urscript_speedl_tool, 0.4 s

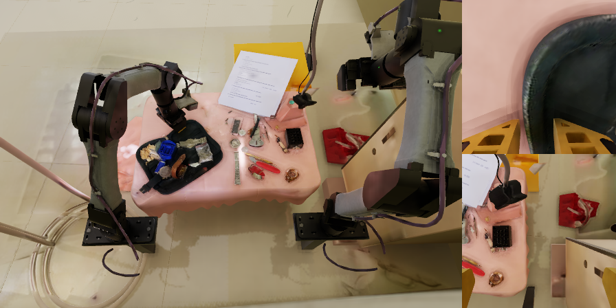R 318 517 469, -1 89 46, 100 -1 3, 93. L -206 821 546, 11 99 -9, 70 -14 -70, 20. Camera 835, -1 88 47, 100 2 0

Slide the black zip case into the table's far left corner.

speedl(in_tool([0.000, 0.000, 0.000, 0.00, 0.00, 0.00]), a=5) # right
rq_move(0) # right
speedl(in_tool([0.011, -0.039, -0.123, 0.01, 0.00, 0.03]), a=5) # left
rq_move(203) # left
